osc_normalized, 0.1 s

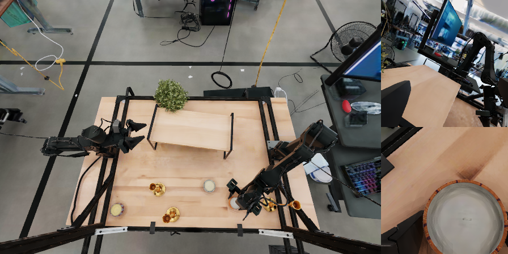R -245 -210 17, -40 41 -82, 72 70 0, 62. L 38 225 243, 22 -96 16, -88 -12 46, 80. Camera -252 7 928, 42 1 -91, 2 -100 0

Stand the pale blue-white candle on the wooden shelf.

[0.003, 0.000, 0.036, 0.000, 0.000, 0.000, 0.46, 0.000, 0.000, 0.000, 0.000, 0.000, 0.000, -1.00]
